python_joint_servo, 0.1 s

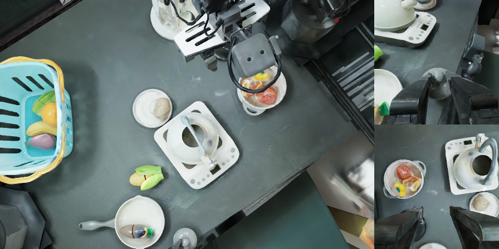R joints -11 -10 14 18 86 -95, -9 -162 214, -31 2 -95, 11 99 -2, 35. L joints -66 32 21 79 73 -140, -277 121 55, 36 -88 -31, -93 -38 -1, 18. Camera -125 3 703, 11 -8 -99, -58 -82 0
right.servo_j([-0.189, -0.172, 0.249, 0.320, 1.510, -1.651])
right.gripper.move(0.035)
left.servo_j([-1.145, 0.552, 0.363, 1.375, 1.282, -2.440])
left.gripper.move(0.018)

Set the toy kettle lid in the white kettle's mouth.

left.servo_j([-1.100, 0.461, 0.397, 1.403, 1.250, -2.379])
left.gripper.move(0.000)
